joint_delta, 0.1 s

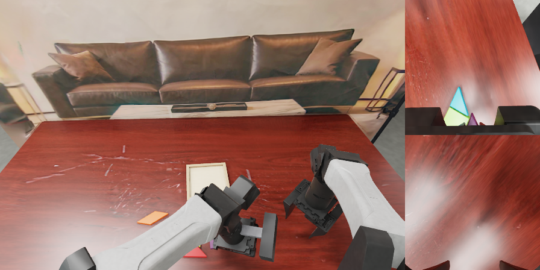R joints -15 116 98 -69 3 35, 357 -298 87, 3 -7 -100, -76 -65 2, 71. L joints -45 118 99 -56 14 62, 313 -91 84, 2 -36 -93, -95 29 -14, 18. Camera 72 -33 702, 73 1 -68, 1 -100 -1

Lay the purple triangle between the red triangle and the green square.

R500500500500500500499 L495526520474505536486
